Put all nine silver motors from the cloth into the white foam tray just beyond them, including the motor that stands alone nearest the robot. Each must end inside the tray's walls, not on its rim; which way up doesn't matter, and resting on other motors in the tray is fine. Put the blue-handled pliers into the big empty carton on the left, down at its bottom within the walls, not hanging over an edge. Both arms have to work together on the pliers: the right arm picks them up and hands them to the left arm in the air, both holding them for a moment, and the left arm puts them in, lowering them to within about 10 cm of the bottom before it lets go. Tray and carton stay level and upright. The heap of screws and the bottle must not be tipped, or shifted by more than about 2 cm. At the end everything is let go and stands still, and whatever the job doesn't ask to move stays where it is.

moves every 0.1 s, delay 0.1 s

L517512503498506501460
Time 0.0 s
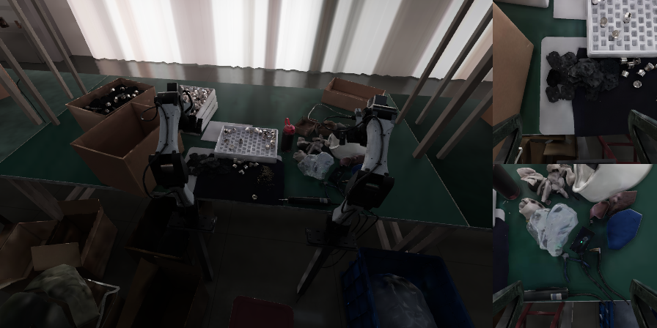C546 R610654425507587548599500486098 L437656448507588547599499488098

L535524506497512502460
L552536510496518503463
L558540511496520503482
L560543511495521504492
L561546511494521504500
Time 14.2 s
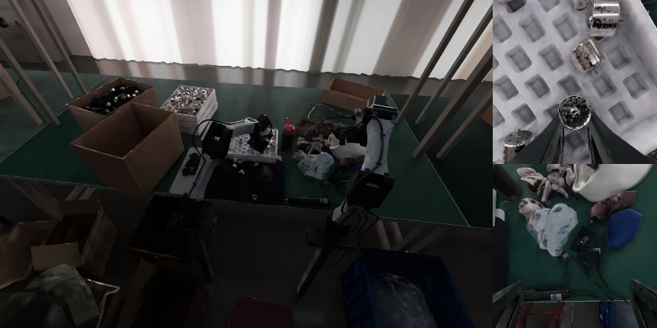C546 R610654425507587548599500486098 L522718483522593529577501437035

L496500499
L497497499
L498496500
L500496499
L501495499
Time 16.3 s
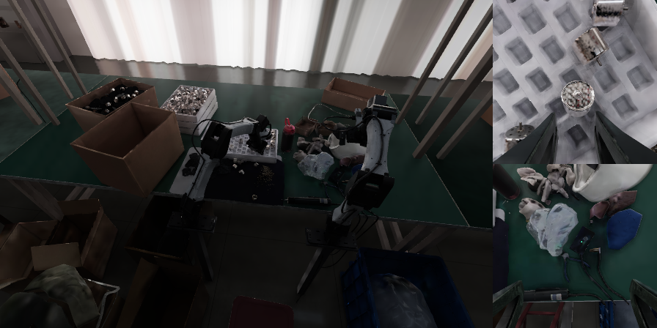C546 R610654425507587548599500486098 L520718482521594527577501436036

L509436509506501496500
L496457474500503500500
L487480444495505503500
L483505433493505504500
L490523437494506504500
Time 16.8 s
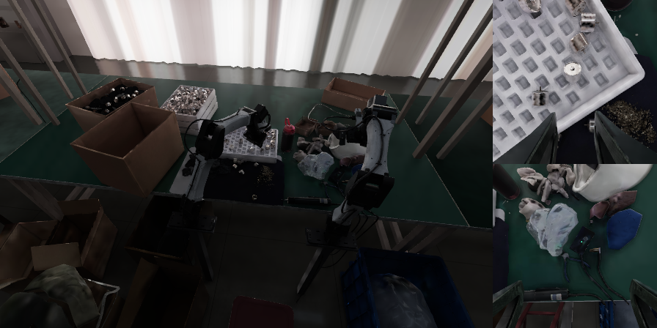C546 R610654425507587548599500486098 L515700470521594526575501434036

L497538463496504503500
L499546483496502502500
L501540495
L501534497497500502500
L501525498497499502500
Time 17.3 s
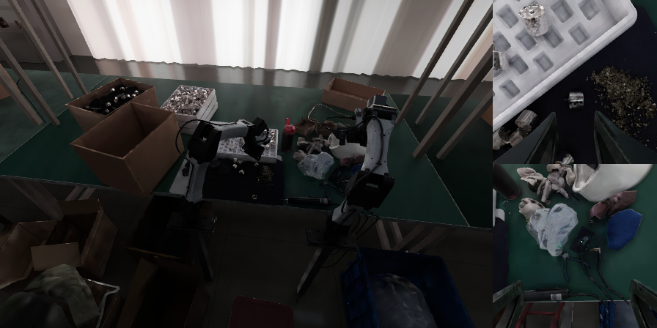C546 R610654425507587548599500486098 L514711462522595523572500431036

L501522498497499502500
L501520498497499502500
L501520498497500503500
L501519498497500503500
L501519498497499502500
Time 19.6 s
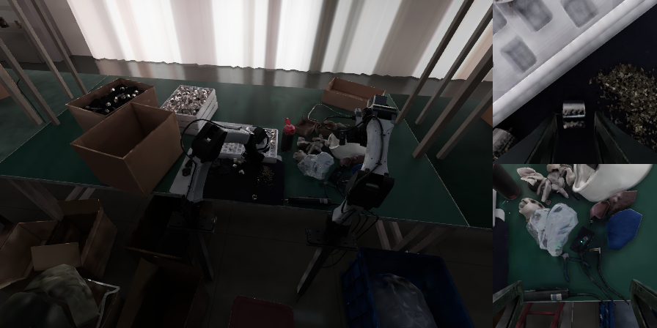C546 R610654425507587548599500486098 L514723461521595521573500431036

L500500500500501500465
L500500500500500500483
L500500500500500500483
L505479506502500498483
L510459512505500495490
L513432518508500493490
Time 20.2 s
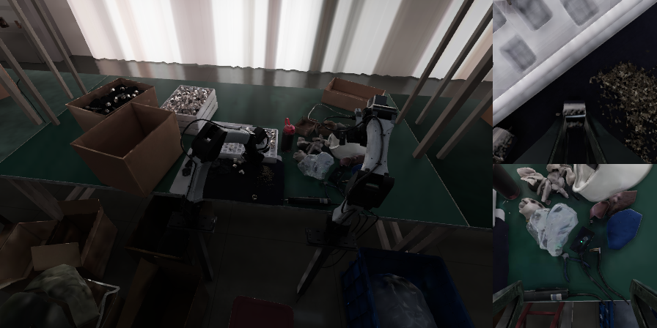C546 R610654425507587548599500486098 L514722460519596520573500431018

L517408523511499491490
L504422536509494493490
L491443549507490494490
L483469563506486494490
L480491575506483495490
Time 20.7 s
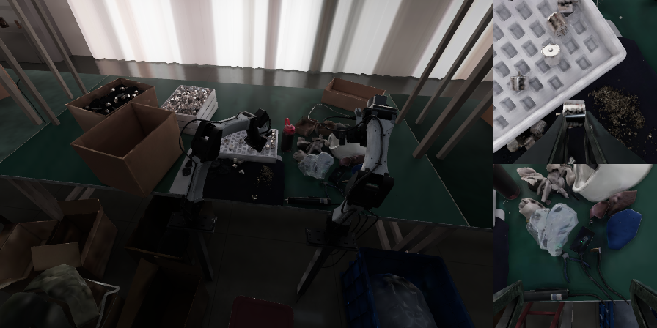C546 R610654425507587548599500486098 L516700474524593529577500436018

L484509570505485495490
L490513563506487494490
L495517543506491495490
L497521526505494496490
L497519512503496498490
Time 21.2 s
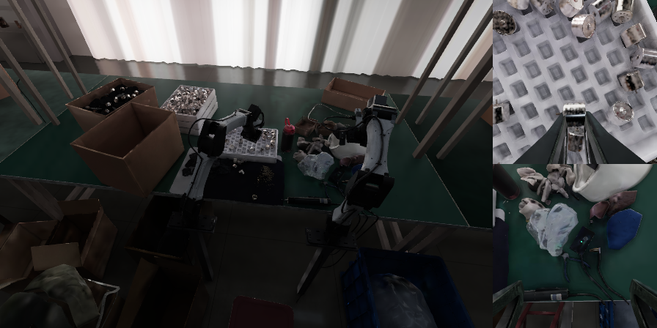C546 R610654425507587548599500486098 L513709495524590537585499448018

L494522503
L493514502
L494507502
L495500504500498500529
L495499504501498500529
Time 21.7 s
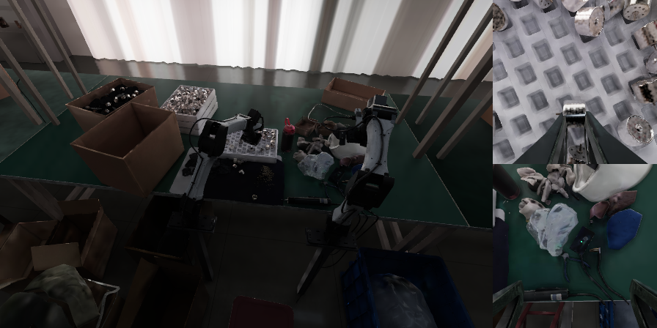C546 R610654425507587548599500486098 L513716496525589538586498449022

L495499504501498500522
L494499504
L494499503
L495499503
L497499502
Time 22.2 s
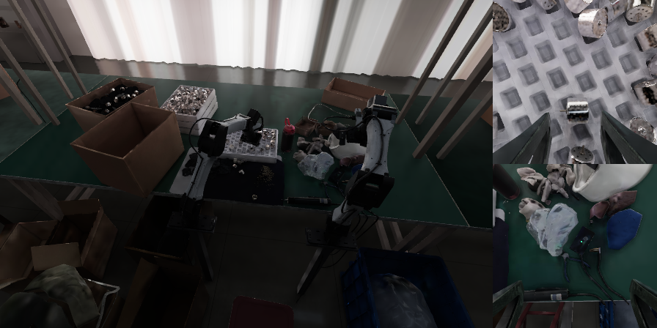C546 R610654425507587548599500486098 L513716497524589538586498450047

hold
hold
hold
L503477506503500498500
L507456512506500496500
L502446497504498497500
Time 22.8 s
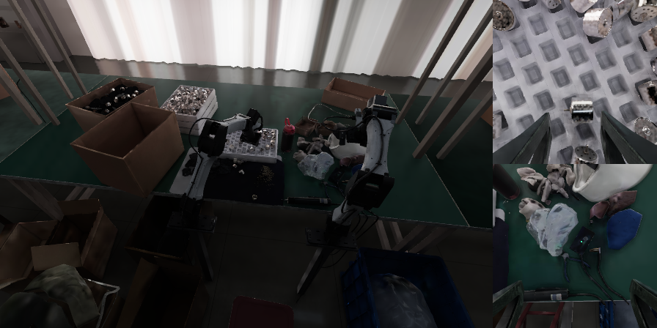C546 R610654425507587548599500486098 L512715497524589538587498450047

L497444481502496498500
L484463449496492502500
L477475429494489503500
L477486417493488503500
L480493418494487503500
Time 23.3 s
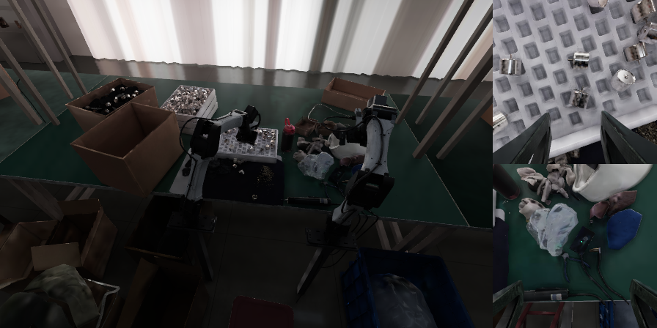C546 R610654425507587548599500486098 L505705481517592534591499458047

L481499425496487502500
L481502431497488501500
L486512449498490500500
L493519466500491499500
L498520481501494500500
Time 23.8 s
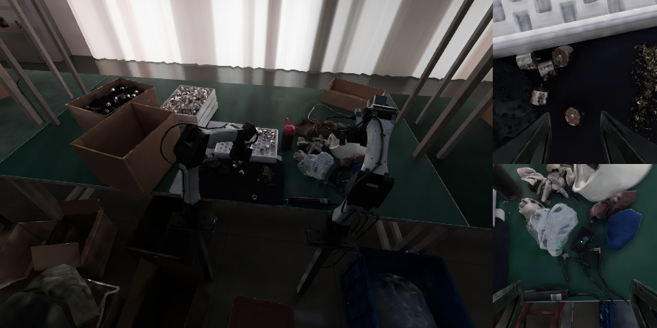C546 R610654425507587548599500486098 L496712452508596528596500472047

L499517487501497500500
L502505495
L502498497
L503494498
L504493498
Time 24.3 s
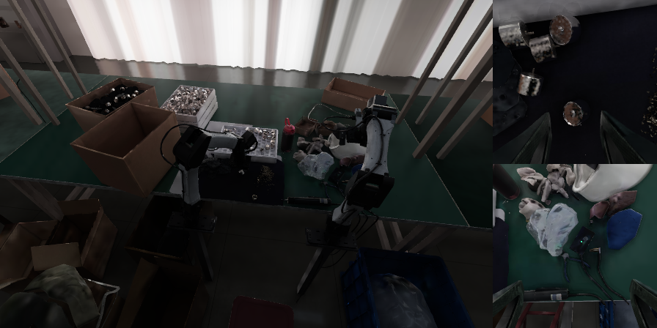C546 R610654425507587548599500486098 L494718449506596527597501475047

L504493498
L504492499
L503493499
L502494500
L501496500
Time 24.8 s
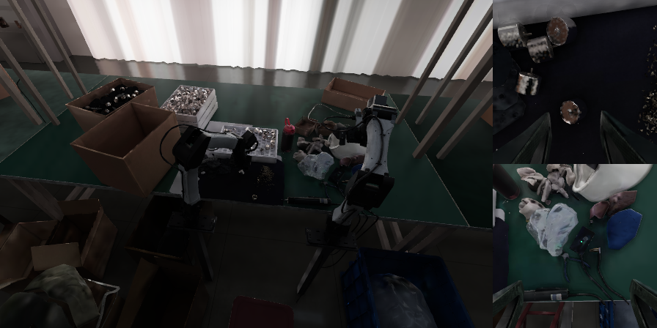C546 R610654425507587548599500486098 L495717448507596529597500474047

hold
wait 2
L497511499
L495522497
L494527496
L496525497
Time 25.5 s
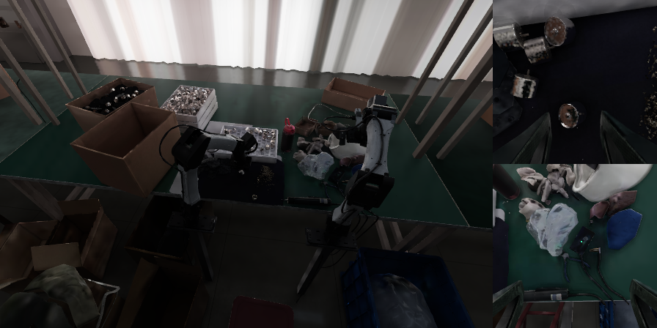C546 R610654425507587548599500486098 L495721448509595530597499474047

L498518500
L497515499497500502500
L496514498496500503500
L497513498497500503500
L497512498497500502500
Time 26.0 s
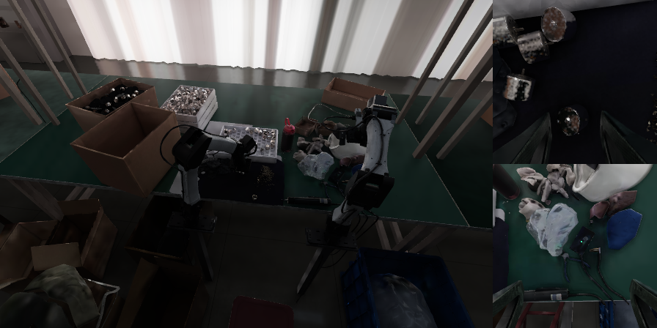C546 R610654425507587548599500486098 L495722448509595531597499474047

L497511499497499502500
L497509499
L498506499
L499502500499500500460
L500501500500500500460
